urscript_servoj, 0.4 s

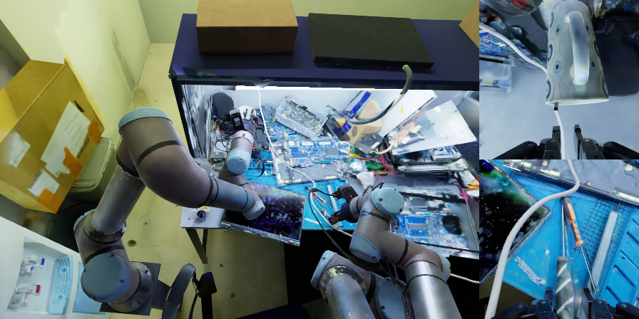R joints 66 -123 157 -133 -79 127, 285 -314 65, 21 12 -97, 51 -86 0, 35. L joints 35 -51 111 -217 -42 -13, 656 34 193, 97 -8 -24, 10 99 6, 18. Camera -85 32 992, 54 3 -84, 8 -100 2
servoj([1.1572, -2.1490, 2.7407, -2.3137, -1.3730, 2.2217]) # right
rq_move(154) # right
servoj([0.6136, -0.8962, 1.9295, -3.7829, -0.7308, -0.2237]) # left
rq_move(204) # left

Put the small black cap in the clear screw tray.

servoj([0.6086, -0.8948, 1.9331, -3.7970, -0.7245, -0.2191]) # left
rq_move(203) # left
